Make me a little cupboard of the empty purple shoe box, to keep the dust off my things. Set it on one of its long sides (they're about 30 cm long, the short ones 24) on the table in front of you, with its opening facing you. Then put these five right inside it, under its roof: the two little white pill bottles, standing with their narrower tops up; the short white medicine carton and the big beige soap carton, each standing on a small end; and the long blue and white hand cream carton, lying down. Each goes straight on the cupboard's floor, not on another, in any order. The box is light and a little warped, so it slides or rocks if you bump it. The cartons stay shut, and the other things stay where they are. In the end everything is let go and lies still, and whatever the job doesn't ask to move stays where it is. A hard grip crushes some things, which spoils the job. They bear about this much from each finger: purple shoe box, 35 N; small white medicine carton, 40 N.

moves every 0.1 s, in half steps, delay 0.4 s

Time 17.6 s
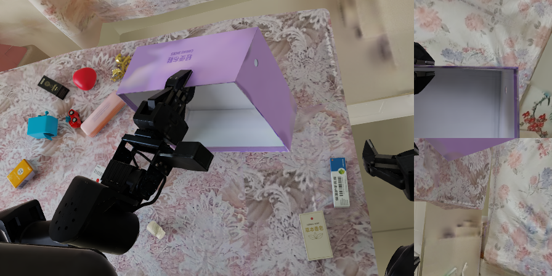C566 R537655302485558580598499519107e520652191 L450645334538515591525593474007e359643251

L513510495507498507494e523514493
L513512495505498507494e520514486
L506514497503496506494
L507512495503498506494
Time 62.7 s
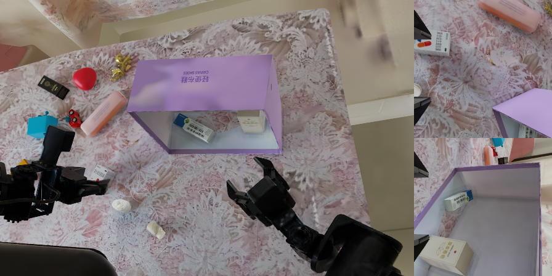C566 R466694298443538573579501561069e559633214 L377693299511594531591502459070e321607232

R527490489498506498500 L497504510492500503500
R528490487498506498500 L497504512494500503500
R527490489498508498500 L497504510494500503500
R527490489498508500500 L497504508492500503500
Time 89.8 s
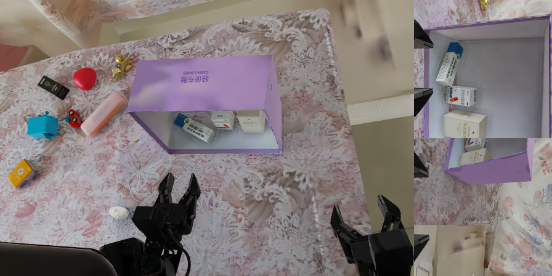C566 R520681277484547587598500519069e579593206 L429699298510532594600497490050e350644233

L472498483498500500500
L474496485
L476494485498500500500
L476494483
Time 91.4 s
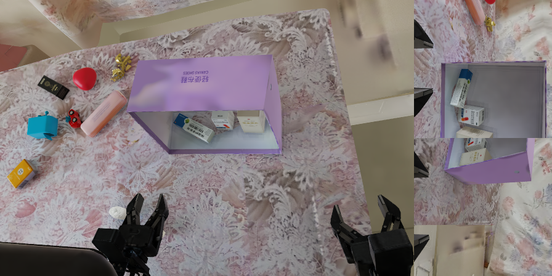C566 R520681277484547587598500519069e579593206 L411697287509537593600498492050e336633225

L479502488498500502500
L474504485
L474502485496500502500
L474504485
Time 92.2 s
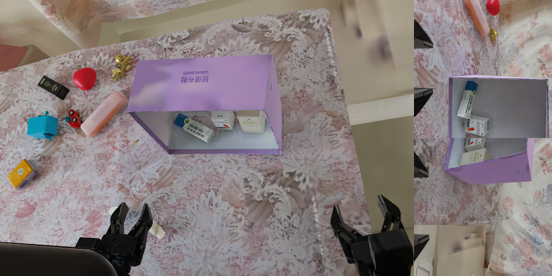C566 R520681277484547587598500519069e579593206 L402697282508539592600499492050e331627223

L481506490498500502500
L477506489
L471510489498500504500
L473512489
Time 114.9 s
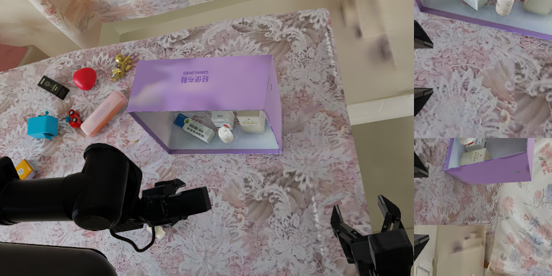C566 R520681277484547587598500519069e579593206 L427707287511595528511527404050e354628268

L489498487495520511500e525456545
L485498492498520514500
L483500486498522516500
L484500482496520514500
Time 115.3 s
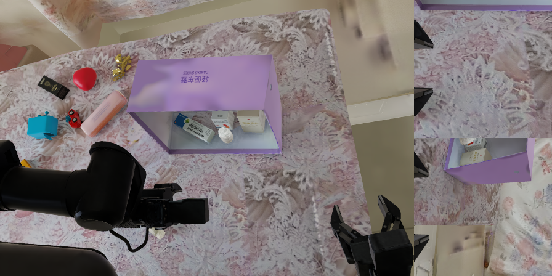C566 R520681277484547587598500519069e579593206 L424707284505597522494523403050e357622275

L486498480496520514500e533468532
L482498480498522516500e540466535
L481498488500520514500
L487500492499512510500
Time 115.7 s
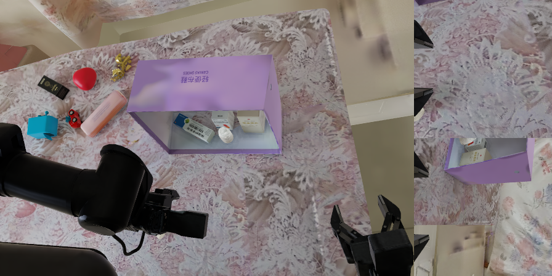C566 R520681277484547587598500519069e579593206 L420707280498598519477518404050e362616282

L491500489499512508500e528480519
L489500487499514510500e536476522
L485500490501514510500
L487500492501512510500
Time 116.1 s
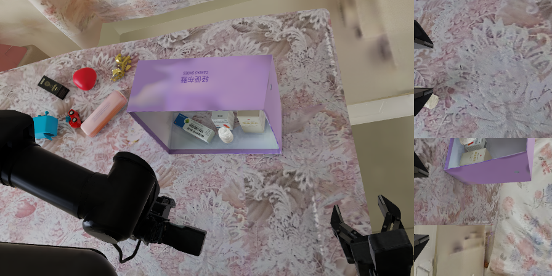C566 R520681277484547587598500519069e579593206 L417706276492598518464513408050e368612287

L489500489499512508500e534480516
L493500487499510506500e538474518
L488498499501510508500
L490500497501508508500
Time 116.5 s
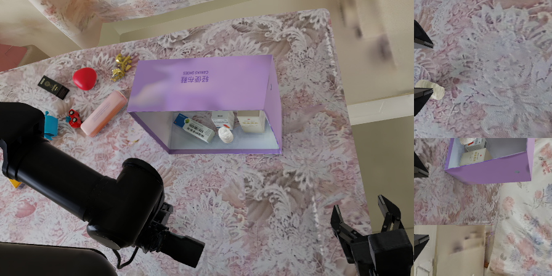C566 R520681277484547587598500519069e579593206 L415706274487598518455510411050e374609290

L493500495499508506500
L495502491500506504500e537474512
L495500493500506504500e543466515
L491500505503508506500
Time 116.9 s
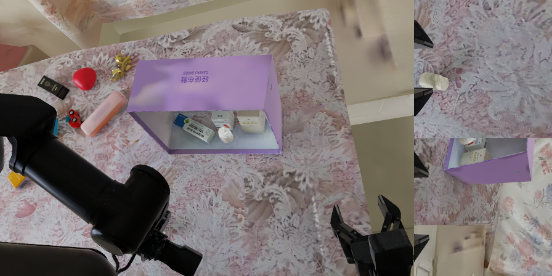C566 R520681277484547587598500519069e579593206 L413706271483597518448507415050e380605293

L492500501502506504500
L494500495500504504500e524486505
L494500495500504504500e528482505
L496500502502506504500
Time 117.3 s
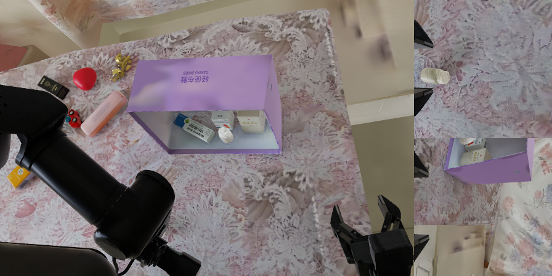C566 R520681277484547587598500519069e579593206 L412706269481597518444505417050e385602294

L494500499502506504500
L494500497500506504500
L494502495500504504500
L495500493500506504500
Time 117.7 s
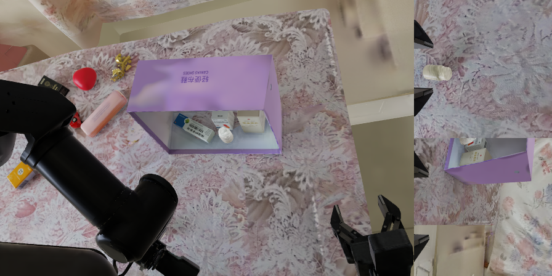C566 R520681277484547587598500519069e579593206 L411706268479596518442503419050e389600295

L495502493500506504500e520496500
L496502496e516494502
hold
hold
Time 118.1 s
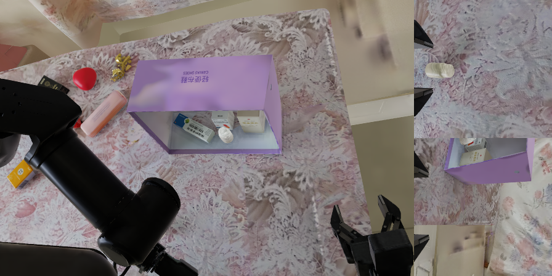C566 R520681277484547587598500519069e579593206 L410706267477595519439501421050e391600295

hold
hold
L498512504
L495520506
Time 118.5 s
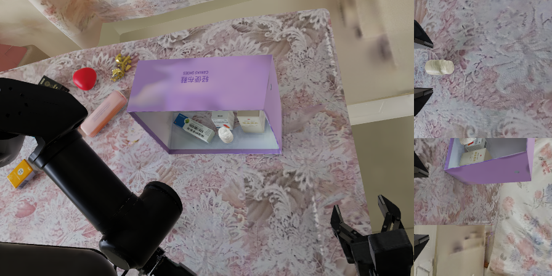C566 R520681277484547587598500519069e579593206 L409706266476595519437500422050e393600295

L492524503
L494522501
L494514501
L496514500
L496516502
L494516501
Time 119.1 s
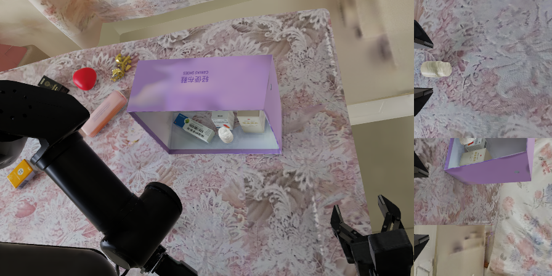C566 R520681277484547587598500519069e579593206 L409709268477595520437501422050e393601295

L494514501
L496514500e489516495
L496512500e489516495
L496510498
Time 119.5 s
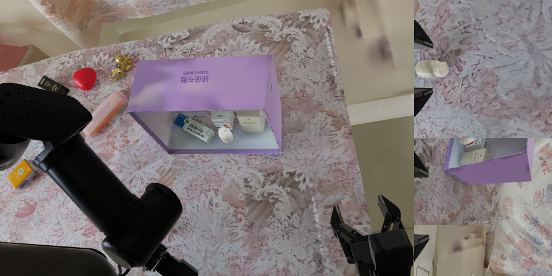C566 R520681277484547587598500519069e579593206 L408712268476595520437501422050e393603294

L498510500
L496508500
L496508500
L498508500
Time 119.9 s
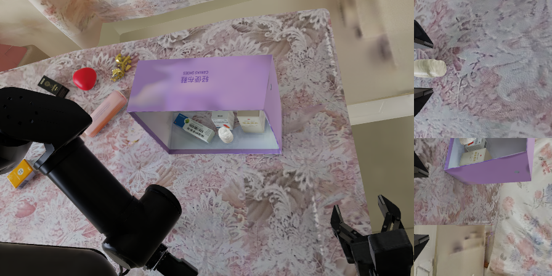C566 R520681277484547587598500519069e579593206 L407715269476595520437500423050e392604294

L498508500
L498508500
L496508500e488512497
L496508500e489514495
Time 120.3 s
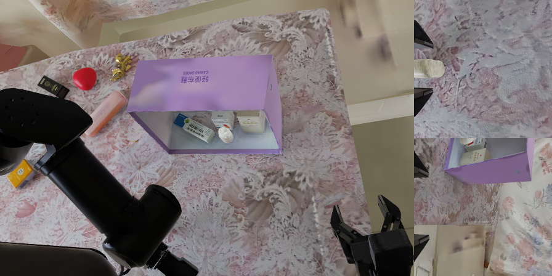C566 R520681277484547587598500519069e579593206 L407716269476595520437501422050e392605294

L498508496
L500508498
L498508500
L498508500
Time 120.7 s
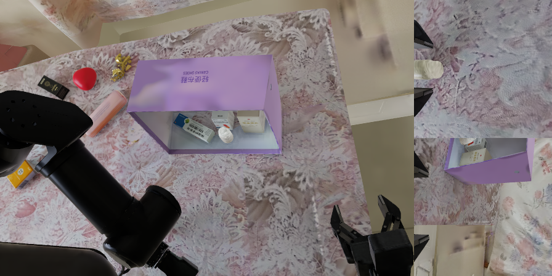C566 R520681277484547587598500519069e579593206 L406718270476595520437501423050e391606293

L498506500
hold
hold
hold
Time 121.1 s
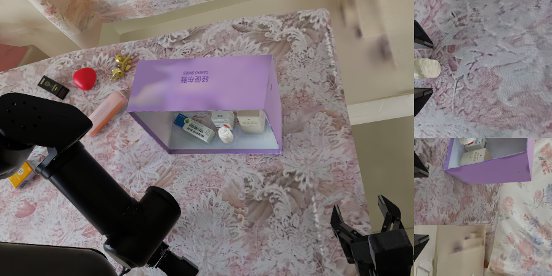C566 R520681277484547587598500519069e579593206 L406719270476595520437500422050e391607293

hold
L500500498500502500460
L500500498500502500460
L500500498500500500462
L500500500500500500476
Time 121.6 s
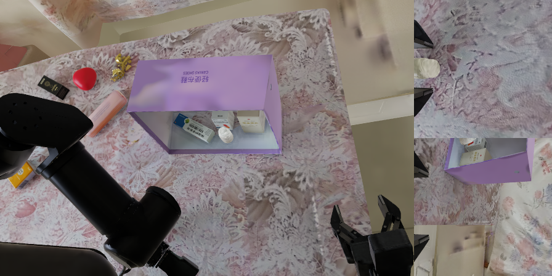C566 R520681277484547587598500519069e579593206 L406719270476595520437500422050e391607293

L500500500500500500476
L500500500500500500476
hold
hold
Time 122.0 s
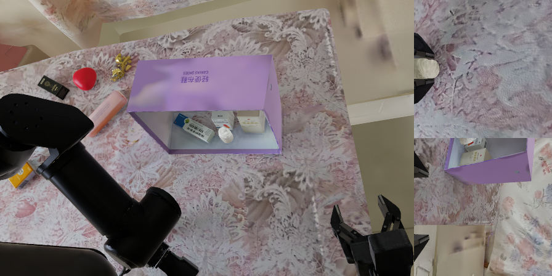C566 R520681277484547587598500519069e579593206 L406719270476595520437500423026e391607293

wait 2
L500474502
L502448502500498498490
L509450513505492489490
L510462521508486483490
L507480523508478479490
L513494528511474473490
L509498527511474473490
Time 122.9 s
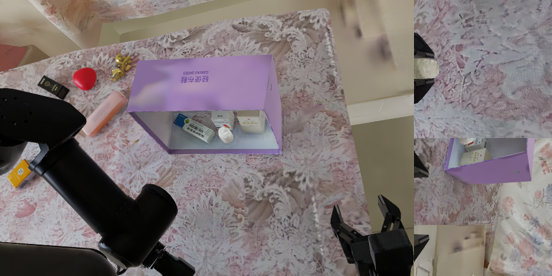C566 R520681277484547587598500519069e579593206 L406714270477595520438501422026e388605294

L509498525509474473490e439490487
L509500525509474473490e440492483
L507498529511474475490
L505500525511474475490
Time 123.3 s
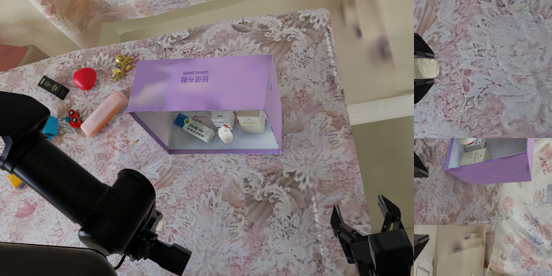C566 R520681277484547587598500519069e579593206 L408710275490597524452517414026e375602293

L509500525511474473490
L507500525509474473490
L507500525509474473490
L507500525511474475490
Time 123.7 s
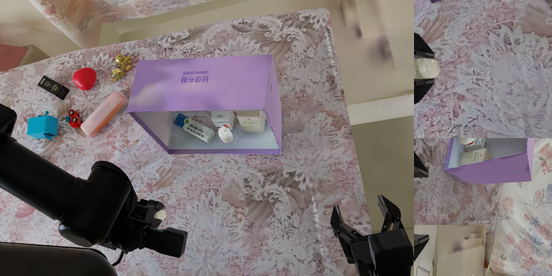C566 R520681277484547587598500519069e579593206 L411710280504595531473531409026e363601289

L505500525511474475490
L505500527511474475490e455522457
L503502527509472475490e459524457
L505502525509472473490
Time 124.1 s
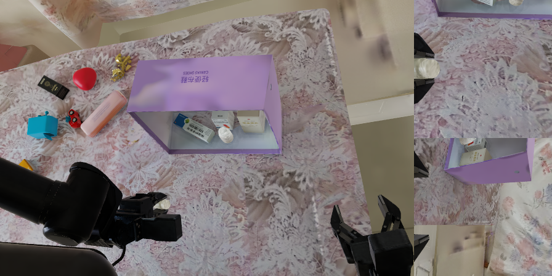C566 R520681277484547587598500519069e579593206 L413710286516590540497541409026e352602283

L505502527511474473490
L503504525511474475490
L503504527509474475490
L505504527509474475490
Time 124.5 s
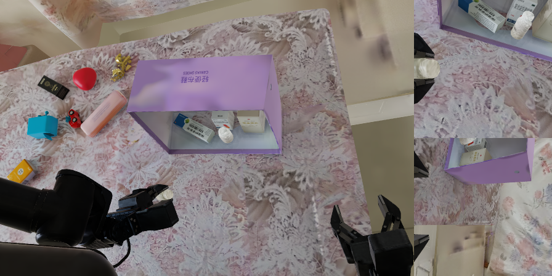C566 R520681277484547587598500519069e579593206 L415710291525583550523546414026e344606275

L503502527511474475490
L503504525511474475490
L503504525509474475490
L505504525509474475490
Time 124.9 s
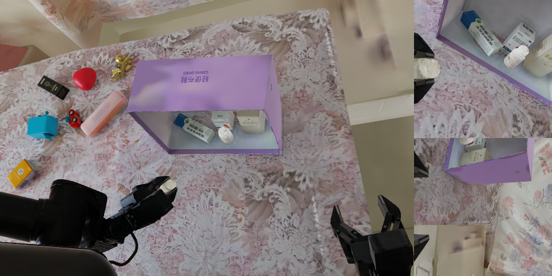C566 R520681277484547587598500519069e579593206 L417709297530573562547545424026e340610269

L507502525511474475490e507542473
L507504523511476475490e509544473
L506506521509476477490
L503506512506484487490
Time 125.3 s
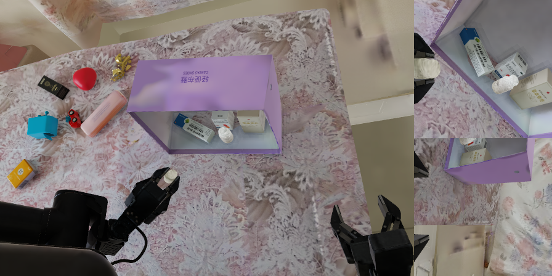C566 R520681277484547587598500519069e579593206 L419709303530562573569539438025e340616265

L505504513506486487490
L504500517506484483490
L504502517506484485490
L501502510505490493490
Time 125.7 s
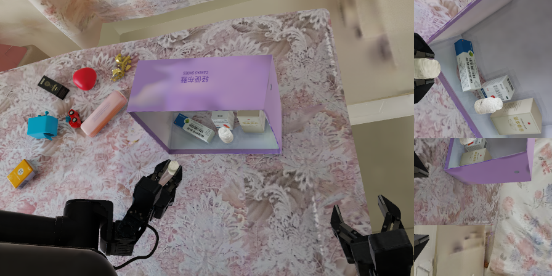C566 R520681277484547587598500519069e579593206 L420709307527551581583530454025e342623261

L503502508505490491490
L503500512505488489490
L505502513503488488490
L503500512503490488490
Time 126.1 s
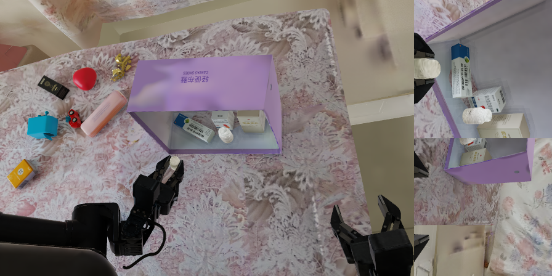C566 R520681277484547587598500519069e579593206 L421709310524545586590522463025e345628259

L501502510503492492490
L501502508503492494490
L503500508505492493490
L503500508505492493490
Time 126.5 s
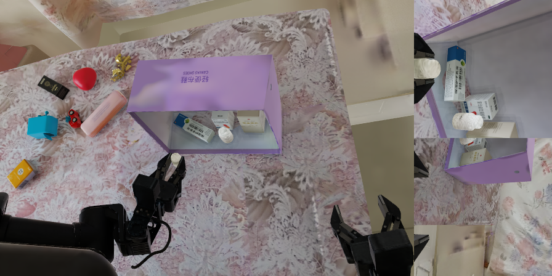C566 R520681277484547587598500519069e579593206 L422709312521541589594516471025e348631258

L501502508503492492490
L501500508503492492490
L501500508503492494490
L501500508503492492490
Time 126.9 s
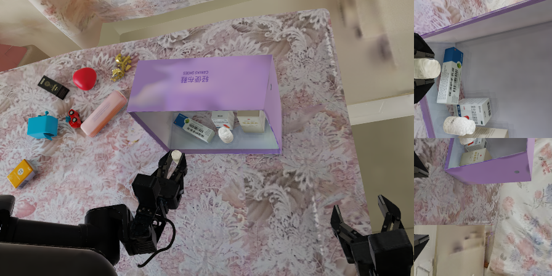C566 R520681277484547587598500519069e579593206 L422709314518537591597511476025e350634257

L501500506503494494490e506512487
L499502506502494496490e506512487
L501502506503494494490
L503500508503494492490
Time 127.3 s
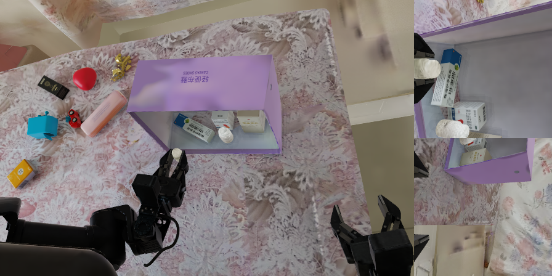C566 R520681277484547587598500519069e579593206 L423709315515535593598506482025e352636256

L503500508503492492490
L501500506502494496490
hold
hold
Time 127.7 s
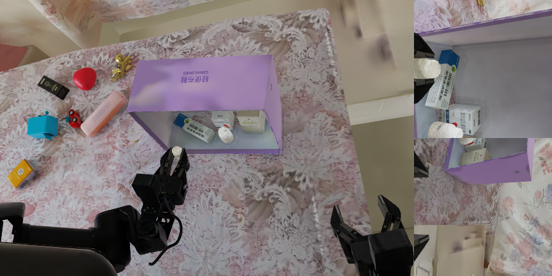C566 R520681277484547587598500519069e579593206 L423709317513532594599502486025e354639254

hold
hold
hold
hold
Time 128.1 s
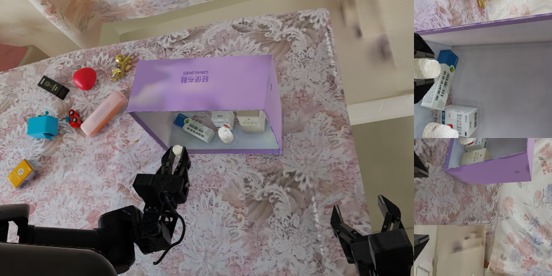C566 R520681277484547587598500519069e579593206 L423709317511531594599500489025e356640254

hold
L501502510
L502504520
L501502524
L501500522
L502502520
L502502518
L502502516
L502502516
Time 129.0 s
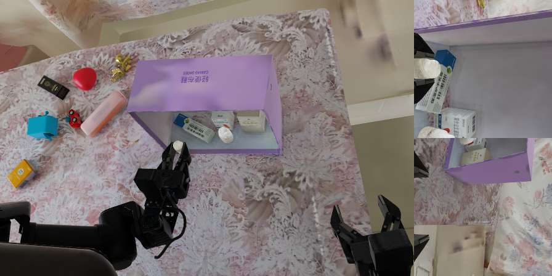C566 R520681277484547587598500519069e579593206 L423710321510531595599500489025e357640254

L502502514
L501502512
L501502510
L501502510
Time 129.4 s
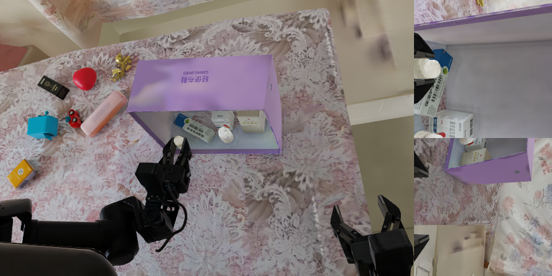C566 R520681277484547587598500519069e579593206 L424710324510531595599500489025e358640255

L501500508
L501500508
L501502508
L501504508
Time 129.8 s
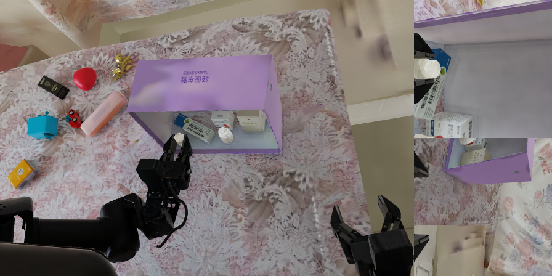C566 R520681277484547587598500519069e579593206 L424711326510531595599500489025e359641256

L501504508
L501504508
L501504506
L502504504
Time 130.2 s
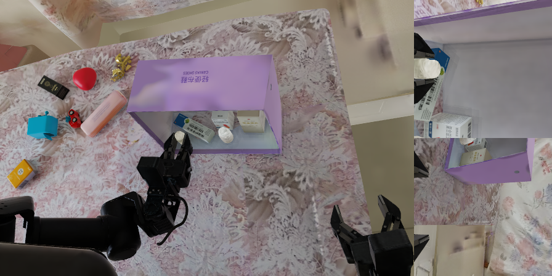C566 R520681277484547587598500519069e579593206 L424711327510531595599500489025e359641256

L502506502
L500508502
L500508502e501506490
L500504500e499506490
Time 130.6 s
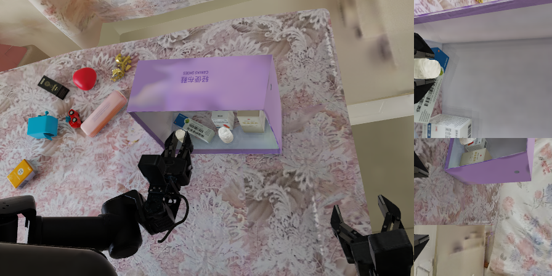C566 R520681277484547587598500519069e579593206 L424712329510531595599500489025e360641256

hold
L500502500498500500514
L502500500498500500509
L502500500500502498507
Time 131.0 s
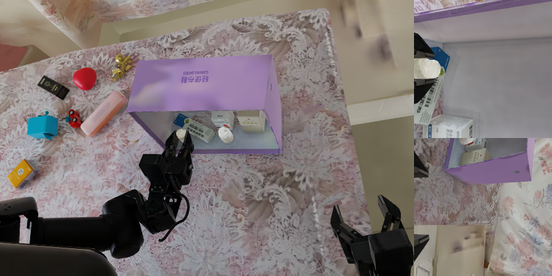C566 R520681277484547587598500519069e579593206 L424713329510531595599500489025e361642255

hold
hold
hold
hold
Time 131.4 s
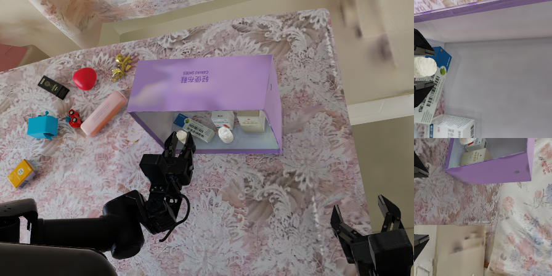C566 R520681277484547587598500519069e579593206 L424713329511531594599500489033e361642255

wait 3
L497498488
L497496477
L498496468
L500496466
L501498478
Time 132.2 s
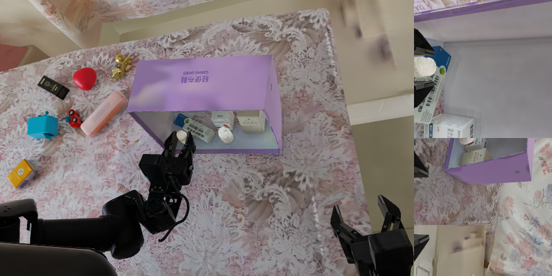C566 R520681277484547587598500519069e579593206 L424713329511531595599499489033e361642255

L500496480
L499490476
L498492468
L498492468
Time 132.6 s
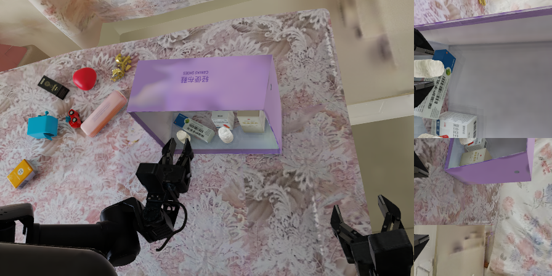C566 R520681277484547587598500519069e579593206 L423713324511531595599499489033e358642253

L497492470
L501492478
L478474461496504502500e452478478
L454452442494508503500e417454470
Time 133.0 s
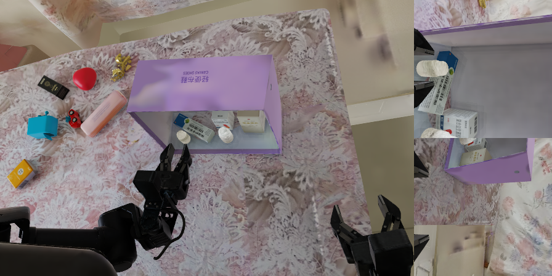C566 R520681277484547587598500519069e579593206 L423711319511530595599499489033e356641252

L429442437490510503537
L422438441488514501537
L418438442490516501526
L418438444490514503509
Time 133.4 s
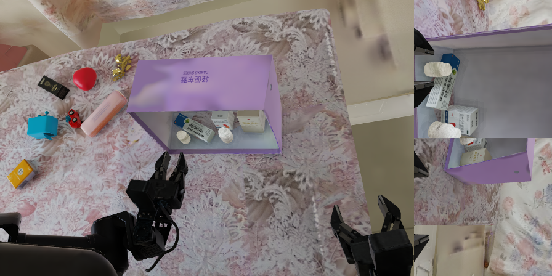C566 R520681277484547587598500519069e579593206 L420706312513532594599500486033e349637249

L420438442490514503500
L420436442490514503500
L431446452490510503500
L444456463492508503500
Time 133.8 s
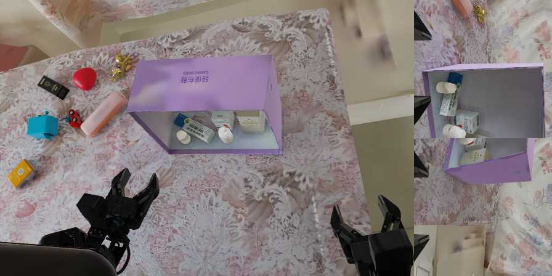C566 R520681277484547587598500519069e579593206 L404694300522539589597500476069e330619242

L472476481
L489494495
hold
hold
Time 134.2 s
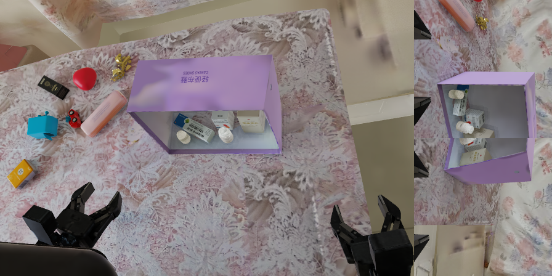C566 R520681277484547587598500519069e579593206 L389683290529546584594500467070e318598233

hold
hold
hold
hold
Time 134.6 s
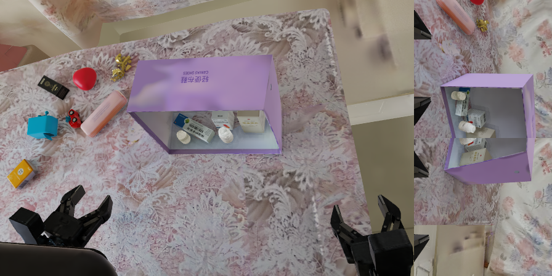C566 R520681277484547587598500519069e579593206 L386681288530547583594500466070e317593230

hold
hold
hold
hold
